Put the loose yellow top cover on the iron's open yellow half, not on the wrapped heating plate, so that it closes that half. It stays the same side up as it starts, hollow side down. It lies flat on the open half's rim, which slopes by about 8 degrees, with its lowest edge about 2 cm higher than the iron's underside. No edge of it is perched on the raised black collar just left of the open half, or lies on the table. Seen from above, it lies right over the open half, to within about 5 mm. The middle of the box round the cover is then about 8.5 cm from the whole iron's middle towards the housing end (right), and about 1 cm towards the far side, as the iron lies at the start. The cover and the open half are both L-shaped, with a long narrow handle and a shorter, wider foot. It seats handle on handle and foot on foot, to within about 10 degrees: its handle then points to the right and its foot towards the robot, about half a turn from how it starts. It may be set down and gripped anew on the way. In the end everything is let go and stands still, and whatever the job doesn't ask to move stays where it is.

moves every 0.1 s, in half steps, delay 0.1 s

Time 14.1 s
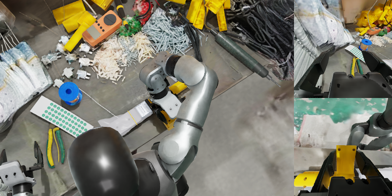C576 R521749294536579451416504445044e533688308 L412731269473531591596505526082e438699186

R500508500
R500506500
hold
hold
hold
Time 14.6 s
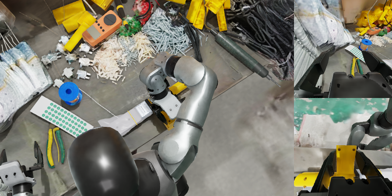C576 R521750294536579451416504445044e533689308 L412731269473531591596505526082e438699186

hold
hold
R500500500498500500525
R500500500498500500525
R500498500498500500518
hold
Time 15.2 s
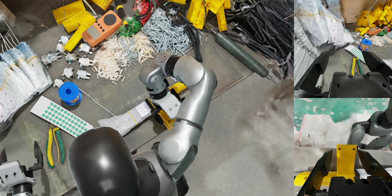C576 R521751294536579451416505445065e533689308 L412731269473531591596505526082e438699186

hold
hold
hold
R500478500
R500456500
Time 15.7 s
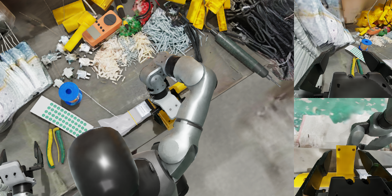C576 R521750294536579450416504446066e533688308 L412731269473531591596505526082e438699186

R496438502506500506500
R496432502511500509500
R493432508519500513500
R489436509521500515500e526440468
R494460504513500509500e515460479
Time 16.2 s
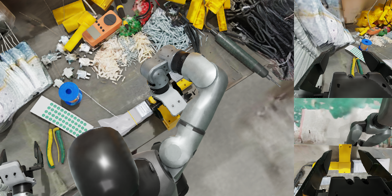C576 R519736297530587460416504446066e537678305 L412731269473531591596505526082e438699186

R502486496
R507502490
hold
hold
hold
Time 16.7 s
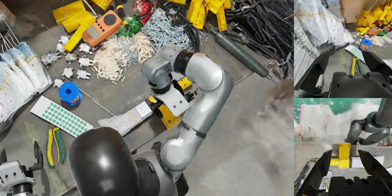C576 R519732297528589463416504445067e539673303 L412731269473531591596505526082e438699186

hold
hold
hold
hold
hold
